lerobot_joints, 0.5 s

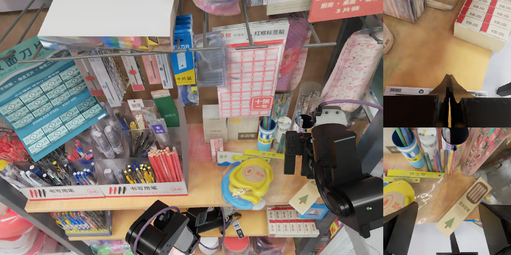R joints 20 76 118 -77 18 11, 271 -179 436, 85 -2 -53, -1 -100 2, 87. L joints -28 103 18 65 34 11, 270 -18 44, 43 -86 -28, -90 -45 1, 0. Camera -128 10 1065, 61 13 -78, 8 -99 -10
{"right_j1.pos": 19.9, "right_j2.pos": 75.8, "right_j3.pos": 118.1, "right_j4.pos": -76.5, "right_j5.pos": 17.8, "right_j6.pos": 10.7, "right_grip.pos": 100, "left_j1.pos": -28.4, "left_j2.pos": 102.7, "left_j3.pos": 18.0, "left_j4.pos": 65.4, "left_j5.pos": 33.6, "left_j6.pos": 10.6, "left_grip.pos": 0}

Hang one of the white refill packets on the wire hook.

{"right_j1.pos": 19.9, "right_j2.pos": 75.8, "right_j3.pos": 118.1, "right_j4.pos": -76.5, "right_j5.pos": 17.8, "right_j6.pos": 10.7, "right_grip.pos": 100, "left_j1.pos": -16.6, "left_j2.pos": 94.2, "left_j3.pos": 8.2, "left_j4.pos": 66.4, "left_j5.pos": 26.7, "left_j6.pos": 8.9, "left_grip.pos": 33}
